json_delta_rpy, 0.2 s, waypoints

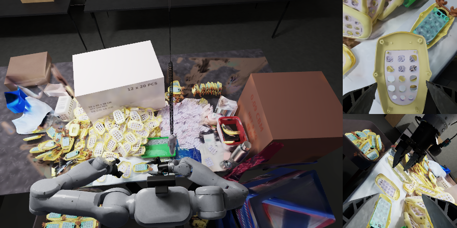R 262 103 155, 11 93 -34, 69 17 70, 57. L 275 300 84, 19 -23 -95, -69 -73 3, 65. Camera -126 -27 1407, 53 -3 -85, -5 -100 0

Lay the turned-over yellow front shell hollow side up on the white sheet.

{"right": {"position": {"x": -1.8, "y": 1.2, "z": -0.8}, "rotation": {"roll": 1.1, "pitch": 24.4, "yaw": -8.8}}, "left": {"position": {"x": 1.6, "y": 8.5, "z": -4.6}, "rotation": {"roll": 1.8, "pitch": 2.5, "yaw": 8.5}, "grip": 0.70}}
